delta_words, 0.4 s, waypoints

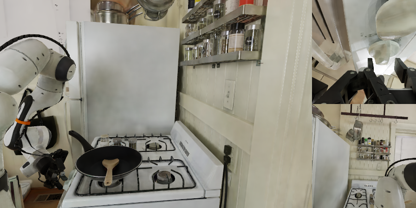R -389 486 707, 80 26 -55, 39 -91 13, 38. Camera 438, 1 18 98, 100 -3 0

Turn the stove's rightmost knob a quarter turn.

R left 3 up 2 away 1 tipleft 1 open 1
